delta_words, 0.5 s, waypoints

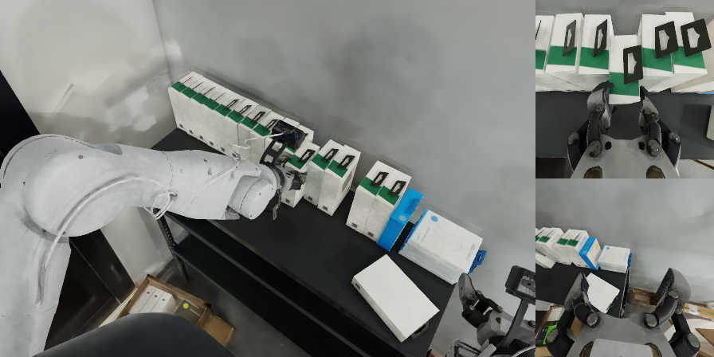R 380 564 215, 43 29 86, 89 1 -45, 120. L 64 681 560, 48 58 66, 81 -1 -58, 36. Camera 812, 0 78 62, 100 0 0

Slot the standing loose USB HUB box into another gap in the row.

L right 2 down 1 tipaway 0 close 12
